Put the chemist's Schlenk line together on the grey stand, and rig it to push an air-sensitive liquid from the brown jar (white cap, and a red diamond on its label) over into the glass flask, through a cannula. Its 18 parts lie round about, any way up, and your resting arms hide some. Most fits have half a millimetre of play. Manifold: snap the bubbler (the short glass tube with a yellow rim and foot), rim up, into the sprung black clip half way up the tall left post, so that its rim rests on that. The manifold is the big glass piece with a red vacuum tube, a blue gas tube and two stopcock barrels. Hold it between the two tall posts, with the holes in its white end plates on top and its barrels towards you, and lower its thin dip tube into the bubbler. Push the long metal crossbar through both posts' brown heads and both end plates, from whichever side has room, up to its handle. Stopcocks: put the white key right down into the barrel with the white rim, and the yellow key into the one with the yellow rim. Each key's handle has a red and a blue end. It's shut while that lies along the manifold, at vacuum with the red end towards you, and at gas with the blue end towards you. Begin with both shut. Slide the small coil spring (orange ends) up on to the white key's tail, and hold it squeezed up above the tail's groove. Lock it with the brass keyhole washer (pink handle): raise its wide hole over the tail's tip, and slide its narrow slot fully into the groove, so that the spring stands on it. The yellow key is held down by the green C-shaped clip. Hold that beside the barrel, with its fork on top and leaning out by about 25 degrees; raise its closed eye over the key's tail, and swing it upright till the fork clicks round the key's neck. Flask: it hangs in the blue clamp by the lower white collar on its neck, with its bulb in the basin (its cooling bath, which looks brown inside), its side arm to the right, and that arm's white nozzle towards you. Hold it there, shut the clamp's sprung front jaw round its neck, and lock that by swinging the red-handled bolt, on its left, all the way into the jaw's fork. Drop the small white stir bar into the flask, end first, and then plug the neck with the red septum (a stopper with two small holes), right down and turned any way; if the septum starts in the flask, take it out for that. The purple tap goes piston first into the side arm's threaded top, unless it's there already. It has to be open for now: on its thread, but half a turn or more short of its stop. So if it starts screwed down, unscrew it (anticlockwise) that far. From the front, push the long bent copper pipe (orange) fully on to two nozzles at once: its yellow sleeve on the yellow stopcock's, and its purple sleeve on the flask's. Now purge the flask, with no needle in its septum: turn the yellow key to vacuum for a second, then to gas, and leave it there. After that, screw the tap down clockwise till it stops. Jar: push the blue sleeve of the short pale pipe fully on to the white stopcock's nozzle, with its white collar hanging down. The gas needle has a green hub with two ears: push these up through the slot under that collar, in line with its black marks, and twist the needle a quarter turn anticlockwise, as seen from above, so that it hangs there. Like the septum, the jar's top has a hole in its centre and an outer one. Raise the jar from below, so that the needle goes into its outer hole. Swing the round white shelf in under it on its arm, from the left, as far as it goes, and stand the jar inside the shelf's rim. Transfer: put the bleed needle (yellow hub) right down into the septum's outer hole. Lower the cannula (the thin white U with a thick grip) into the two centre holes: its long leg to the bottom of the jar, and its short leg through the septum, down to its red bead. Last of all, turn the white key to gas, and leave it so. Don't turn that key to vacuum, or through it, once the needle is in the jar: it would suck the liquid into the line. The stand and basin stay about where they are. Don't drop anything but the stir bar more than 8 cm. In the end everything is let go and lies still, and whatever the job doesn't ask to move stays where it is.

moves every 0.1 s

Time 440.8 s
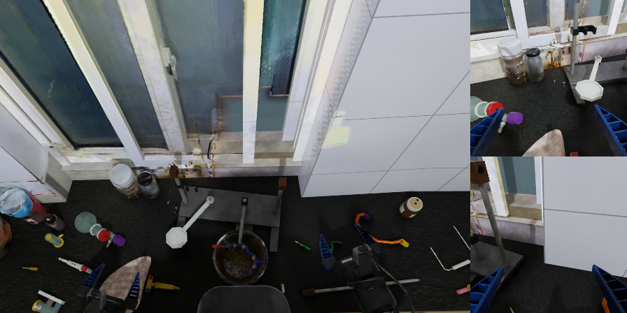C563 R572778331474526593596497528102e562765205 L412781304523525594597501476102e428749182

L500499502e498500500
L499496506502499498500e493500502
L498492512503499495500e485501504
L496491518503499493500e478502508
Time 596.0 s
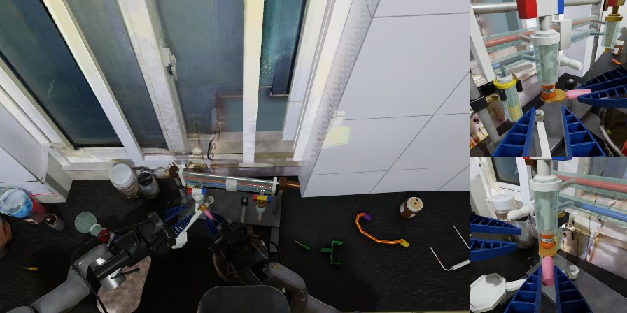C563 R474786345441526576579499562013e573771256 L459782348578515561561500421029e376736257

R500495500
R500496500
R500497500
R500497501
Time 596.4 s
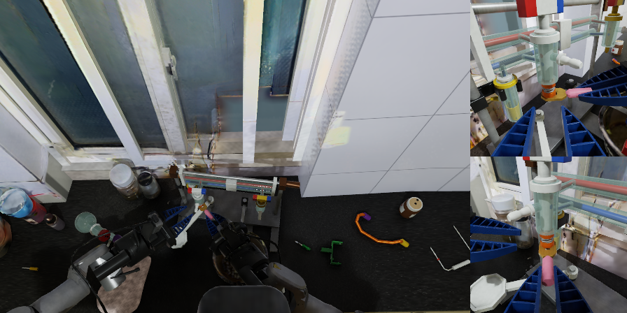C563 R475785345441526576579499562013e573771257 L459782348578515561561500421029e376736257

R500498501
R500498501
R500498501
R500498501
R500498501
R499499502
R498501503
R497502504
R497502503
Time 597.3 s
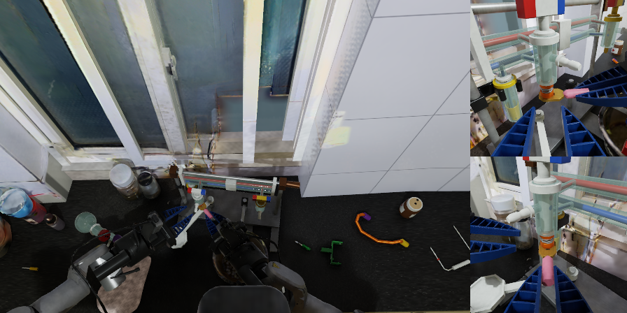C563 R474786346441526576579499562013e573771257 L459782348578515561561500421029e376736257

R497502504
R500500500
R500500500
hold
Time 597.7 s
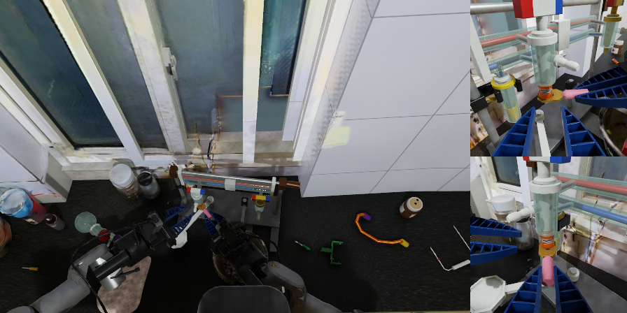C563 R473785346440526576579499562013e572771257 L459782348578515561561500421029e376736257

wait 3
R500502500
R500502500501501500490
R500503500
R499503501
R499503501500502500490
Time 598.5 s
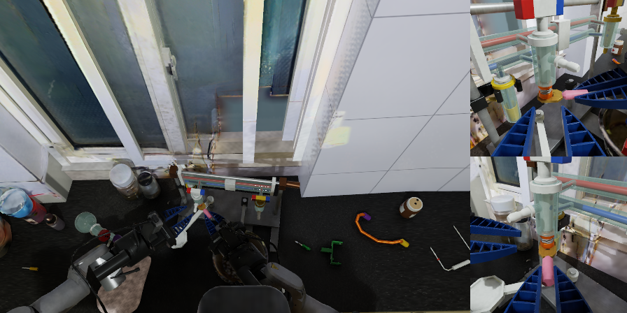C563 R473786346441525577579498561013e572771256 L459782348578515561561500421029e376736257

R500500500500500500490
R500500500500500500490
R501500500
R501501499
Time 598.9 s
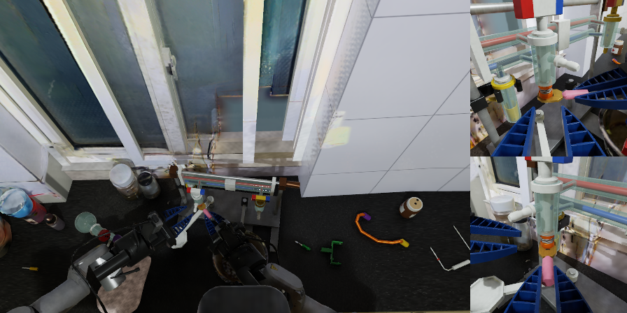C563 R473786346441524577579497561013e571772256 L459782348578515561561500421029e376736257

hold
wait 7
R500501499
R500503499
R499502500
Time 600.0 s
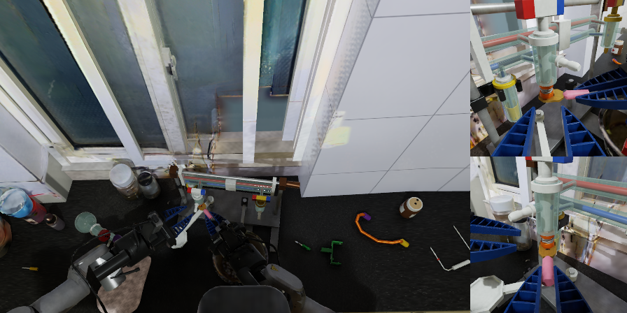C563 R474786346442524578579497561013e571772255 L459782348578515561561500421029e376736257

R499502500
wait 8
R500502498
R501502497
R501502498
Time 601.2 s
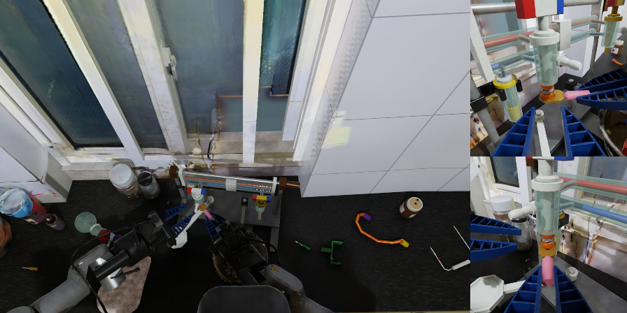C563 R474786346442524578579497561013e571772254 L459782348578515561561500421029e376736257

R501502499
R501502499
R501502499
R500502499
R500502499
R500502499
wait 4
R500501501
R499501502
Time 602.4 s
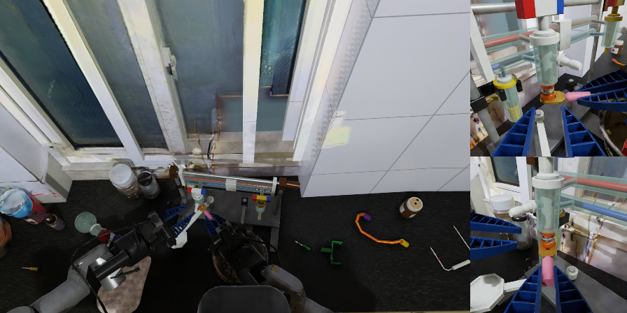C563 R474787346442524578579497561013e571772254 L459782348578515561561500421029e376736257

R498500503
R497499504
R496499504
R496499504
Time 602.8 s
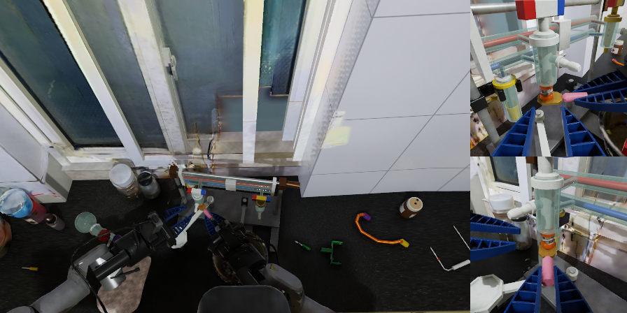C563 R473787346442524577579497561013e571772255 L459782348578515561561500421029e376736257

R500500500
R500500500
hold
hold
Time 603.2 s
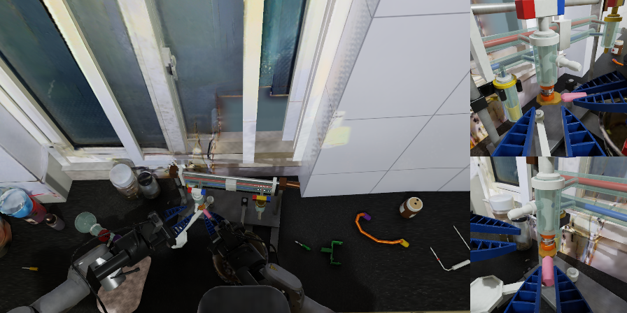C563 R473787347442524577579497561013e571772255 L459782348578515561561500421029e376736257

hold
R498500502
R498499504
R497499504499500501490
R497499505498500501490
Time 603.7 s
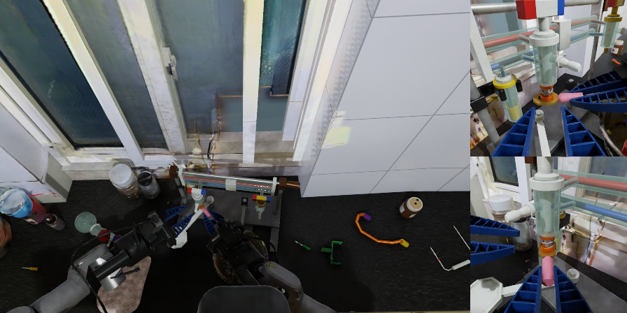C563 R472787348441525577579498561013e570772257 L459782348578515561561500421029e376736257

R498498503
R500500500
R500500500
hold
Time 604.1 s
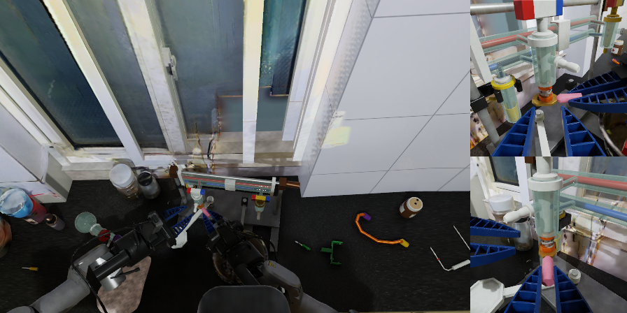C563 R472787348441525577579499561013e570772257 L459782348578515561561500421029e376736257

hold
hold
R500500500500500500515
R500500500500500500515
R500500500500500500511
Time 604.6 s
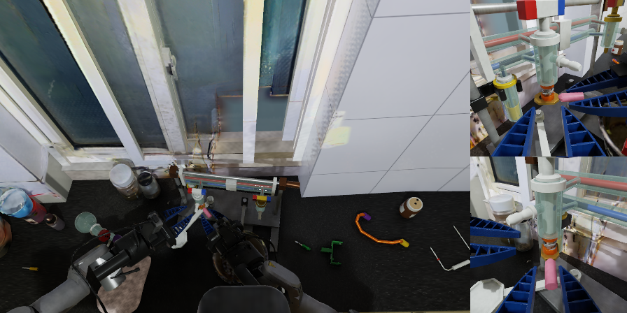C563 R472787348441525577579499561025e570772257 L459782348578515561561500421029e376736257

hold
hold
hold
R507498491e508499493
R519493474e522496479
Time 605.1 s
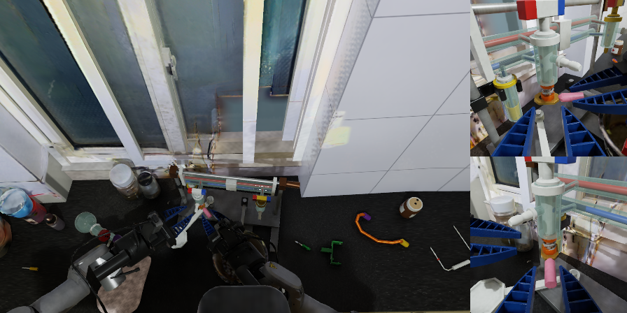C563 R474785345441524577579499561026e572771256 L459782348578515561561500421029e376736257

R522493468e525494474
R512498481e514496484
R503500494
R501501499
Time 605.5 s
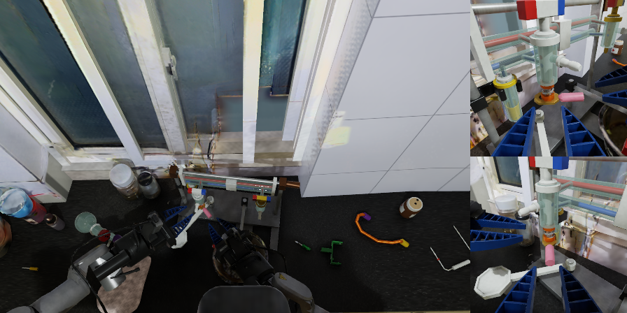C563 R478784339441525577579499561026e577770251 L459782348578515561561500421029e376736257

R501501499
R501502499
R501502499
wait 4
R502501498499498501500e506497500
R508502493498494504500e522488499
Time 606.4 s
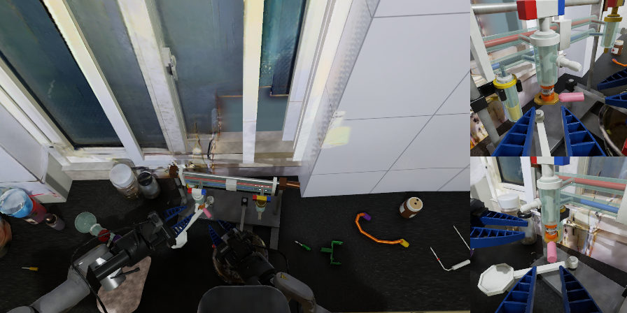C563 R479784338438525575577502563026e580768250 L459782348578515561561500421029e376736257

R519499488496490507500e539477498
R527494484494489510500e548467498
R530484485495490510500e547461498
R526482487496492509500e538463498
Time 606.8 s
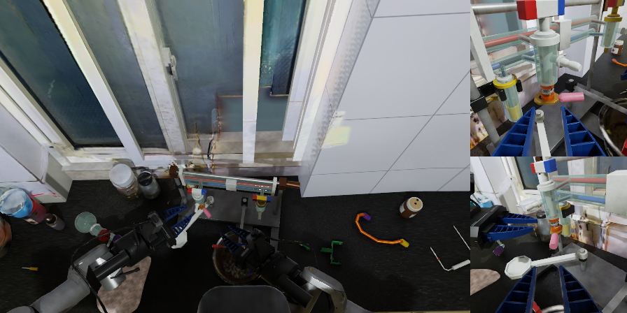C563 R487782332425522563566518573026e596757250 L459782348578515561561500421029e376736257

R518485493498495506500e524474499
R509494497e510489499
R503498500
hold
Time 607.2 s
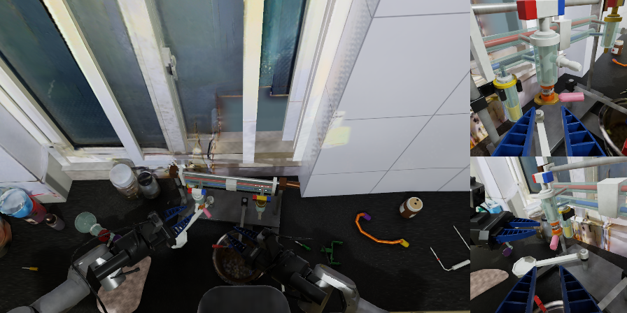C563 R492778330422519559562523575026e602751250 L459782348578515561561500421029e376736257

hold
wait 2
R502501502499501500500e500500500
R508509507494504500500e500499502
R516519513487507501500e502497504
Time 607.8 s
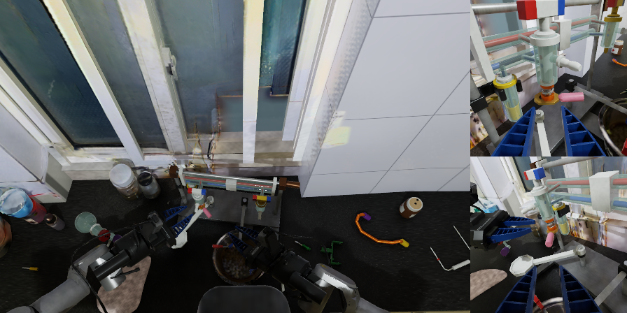C563 R494781332424523560565528571026e602751251 L459782348578515561561500421029e376736257

R526528519482511501500e503494507
R536535523477515501500e504492509
R544541523473518502500e505491510
R552543522471522503500e506489511
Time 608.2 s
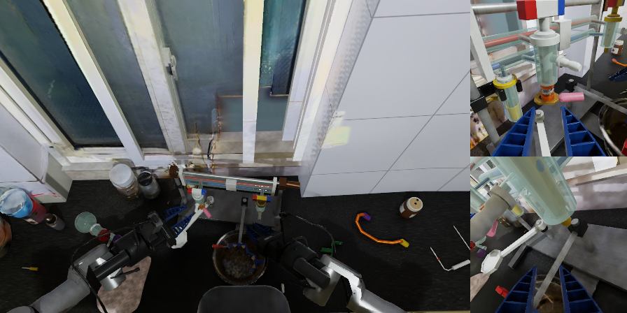C563 R509796340438545564577552538026e604747254 L459782348578515561561500421029e376736257

R558543519469526503500e506488512
R562540514468529503500e506487513
R565535509468531504500e506486513
R566531502469534505500e506485512
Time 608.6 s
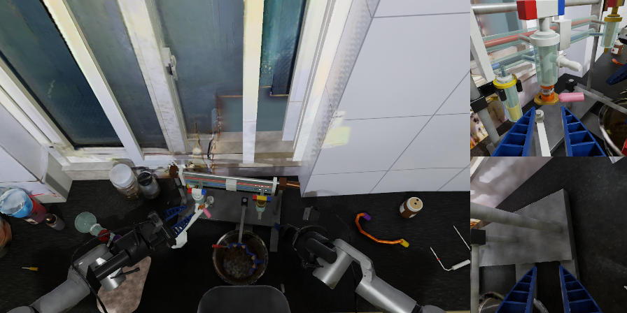C563 R534814344462573556576559474026e606742259 L459782348578515561561500421029e376736257

R565524497470536505500e506484512
R560517490471536505500e505484511
R554508487473536504500e505484511
R546501483475535504500e504484510
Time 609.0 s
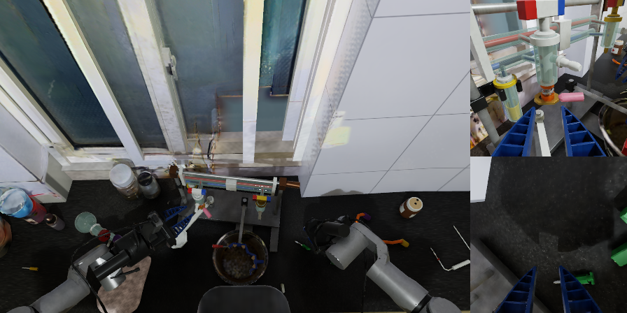C563 R557821339481592533542538418026e608736263 L459782348578515561561500421029e376736257

R539495482478533504500e504484509
R532491482480530503500e504485507
R525488483482527503500e503487507
R518487485485523503500e502489505
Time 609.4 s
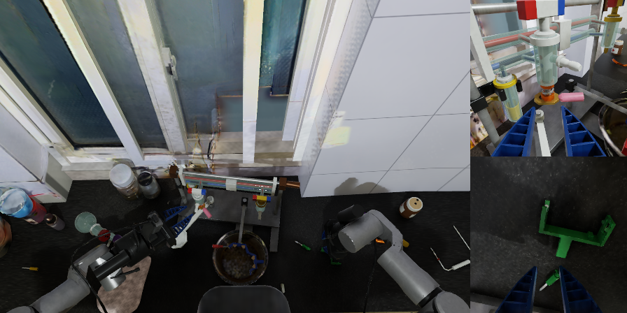C563 R568818331486598513504514401026e609731266 L459782348578515561561500421029e376736257

R514488488488518502500e502491504
R509490492492513501500e501493503
R505493497496508500500e501496502
R502496499498503500500e500498501
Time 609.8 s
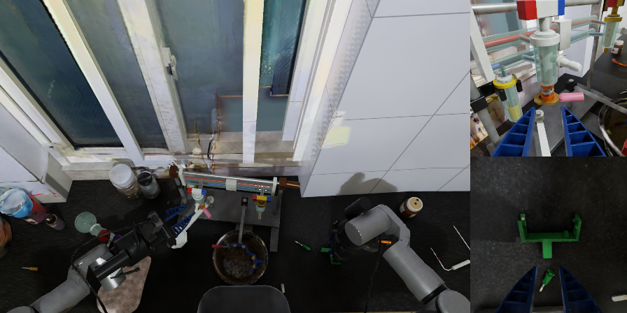C563 R572815327486599502484500401026e609728267 L459782348578515561561500421029e376736257

R501498501
R502499501
hold
hold
R501500501500500500506
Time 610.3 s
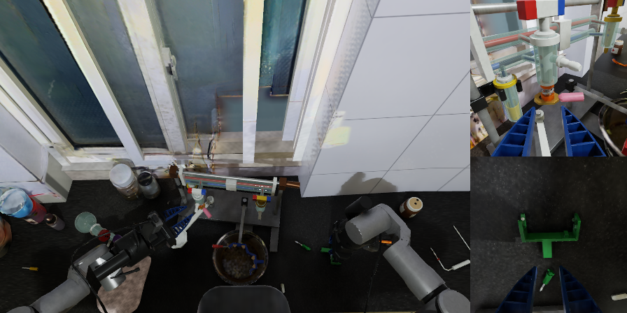C563 R572814327486599502484500401027e609728267 L459782348578515561561500421029e376736257

R501500501500500500506
hold
hold
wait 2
R498512501e497508501
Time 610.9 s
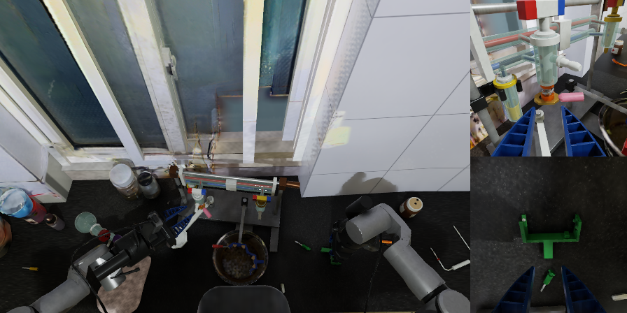C563 R572815327486599502484500401031e609729267 L459782348578515561561500421029e376736257

R494536502500501500500e490522503
R492543500e488526503
R494525495e493515501
R499507498
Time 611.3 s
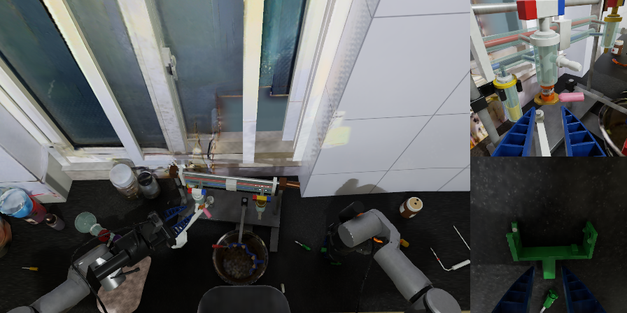C563 R570826328486599502483500401031e606736268 L459782348578515561561500421029e376736257

hold
hold
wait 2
R499503499
R499505499
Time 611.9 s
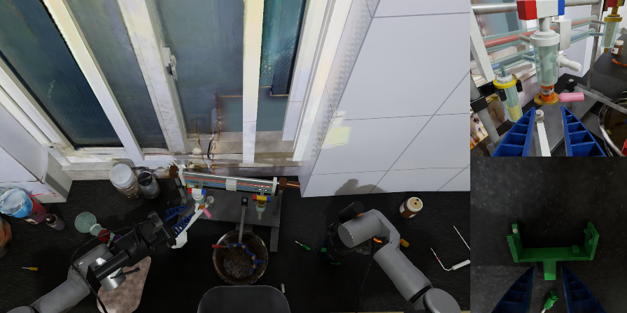C563 R570827328486599503483500401031e606736268 L459782348578515561561500421029e376736257

R499506499
R500506499
R500504499
hold
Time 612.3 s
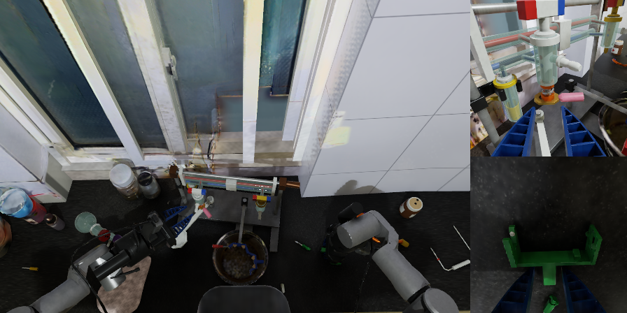C563 R570828328486599502483500401031e605737268 L459782348578515561561500421029e376736257

R500500500500500500469
R500500500500500500469
R500500500500500500483
R500500500500500500488
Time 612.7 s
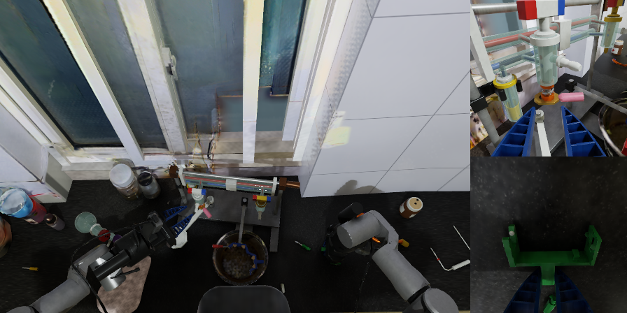C563 R570828328486599502483500401013e605737268 L459782348578515561561500421029e376736257

R500500500500500500488
R500500500500500500488
R500486500
R500471500
R501467502
R501470503
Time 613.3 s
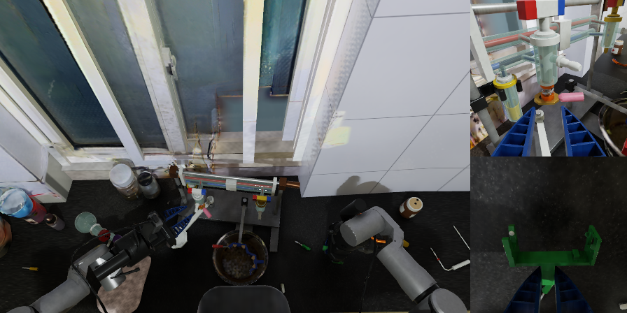C563 R570819327486599502483499401013e607732268 L459782348578515561561500421029e376736257

R500483502
R500493503
R500498501
R500498501
R500498501
R500498501
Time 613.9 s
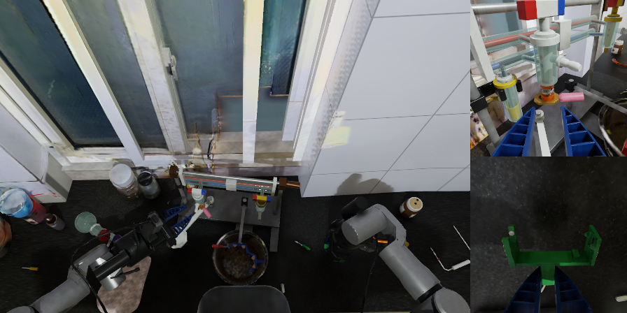C563 R570816327486599502483500401013e608730267 L459782348578515561561500421029e376736257

hold
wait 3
R499500500501499501490e501499498
R496500499502498502490e503497496
R493501498504495504490e505495493
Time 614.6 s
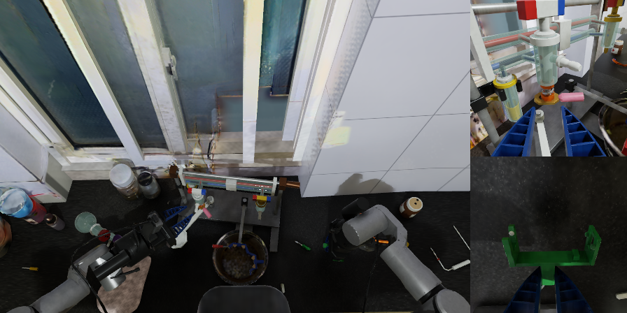C563 R569816328485599504484501401013e609730267 L459782348578515561561500421029e376736257

R490501496506493506490e506492490
R488501494507492507490e508489487
R486500493508492508490e508486486
R486498492509492509490e508484485
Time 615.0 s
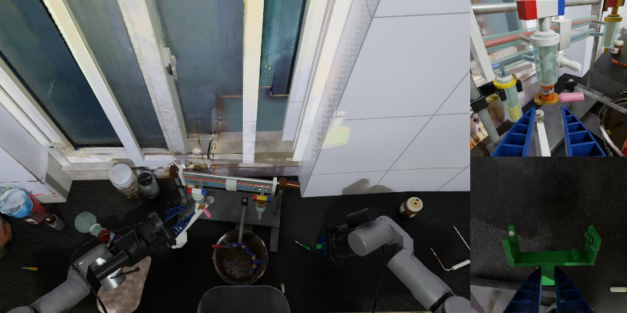C563 R563815327472595512495511401013e612725262 L459782348578515561561500421029e376736257

R486496491510492509490e508482484
R488494492511494508490e507480485
R490492492511495506490e506479486
R493491492511496505490e505479487
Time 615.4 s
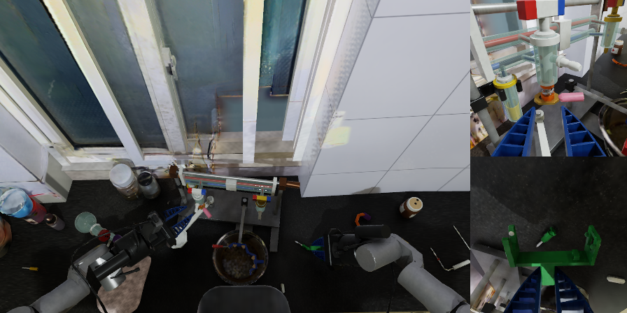C563 R557811326459588524502528404013e615717256 L459782348578515561561500421029e376736257

R495491493511498505490e504479488
R499492494510500503490e503479490
R502493495508500501490e502481492
R504493496507501500490e501483494
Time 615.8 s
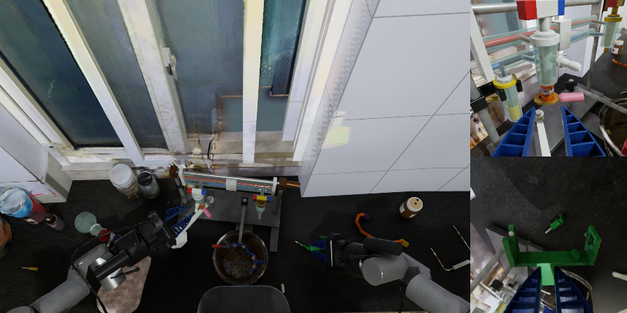C563 R556806325453580538501544410013e617708252 L459782348578515561561500421029e376736257

R506495497507502500490e500486495
R505497496505501499490e500489496
R504500496e500494498
R501500498e500498499
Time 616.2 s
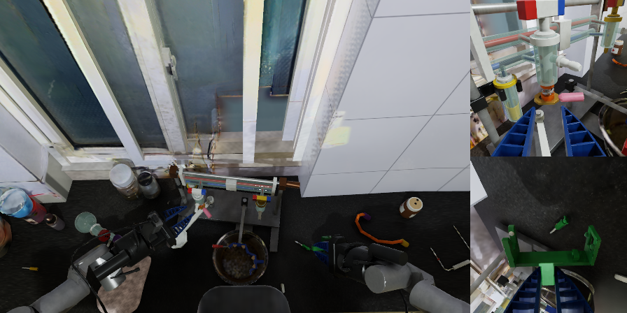C563 R557804324454578543500549413013e617704251 L459782348578515561561500421029e376736257

hold
hold
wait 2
R498500501501500501490e500502499
R489499505504498502490e500507500
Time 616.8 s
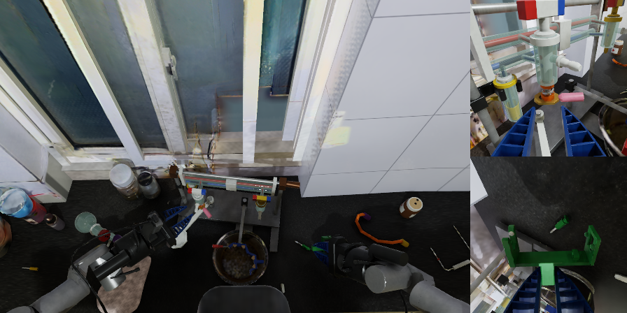C563 R557804324453577544500550413013e617705251 L459782348578515561561500421029e376736257

R477498509508496503490e500514502
R465495512512494505490e499520505
R454492513515492506490e498525508
R446490514517491506490e496529512
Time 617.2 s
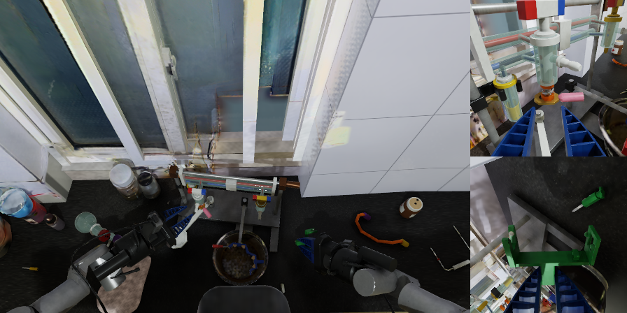C563 R542802329444564553505566425013e616713253 L459782348578515561561500421029e376736257

R439486514518491506490e494533516
R434483511520490506490e491533520
R431481507520490504490e488535521
R431480503520491503490e485533525
